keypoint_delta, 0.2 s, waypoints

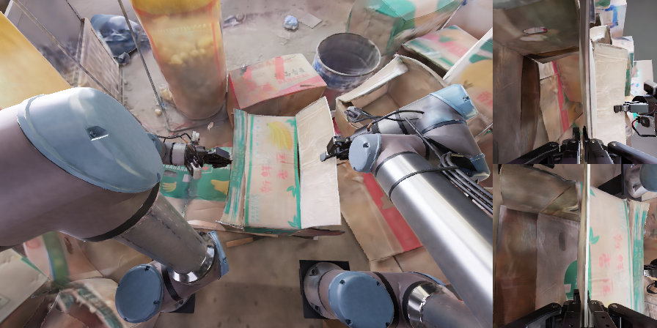R 238 564 285, -58 82 3, -82 -58 6, 5. L -44 643 313, 98 20 -3, 19 -98 -4, 6. Camera 945, -1 91 42, 100 1 0

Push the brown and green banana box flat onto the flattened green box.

R496490507500499497508506497 L505469503492540501489527501
